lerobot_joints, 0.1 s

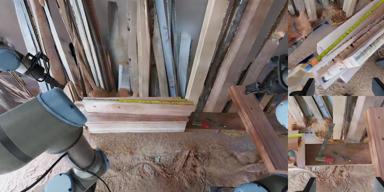R joints -73 -55 -112 -79 83 16, 374 -437 504, 45 -1 -89, -2 -100 1, 88. L joints -42 -88 -95 -100 64 87, 468 515 411, 19 -47 -86, -63 -74 26, 88. Camera -86 39 994, 65 3 -76, 4 -100 0
{"right_j1.pos": -73.4, "right_j2.pos": -54.9, "right_j3.pos": -111.8, "right_j4.pos": -78.8, "right_j5.pos": 83.0, "right_j6.pos": 16.0, "right_grip.pos": 100, "left_j1.pos": -42.5, "left_j2.pos": -88.4, "left_j3.pos": -95.0, "left_j4.pos": -100.0, "left_j5.pos": 64.3, "left_j6.pos": 87.3, "left_grip.pos": 100}

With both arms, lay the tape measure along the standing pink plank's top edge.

{"right_j1.pos": -73.4, "right_j2.pos": -54.9, "right_j3.pos": -111.8, "right_j4.pos": -78.8, "right_j5.pos": 83.0, "right_j6.pos": 16.0, "right_grip.pos": 100, "left_j1.pos": -41.3, "left_j2.pos": -100.3, "left_j3.pos": -90.0, "left_j4.pos": -105.4, "left_j5.pos": 61.2, "left_j6.pos": 103.1, "left_grip.pos": 100}
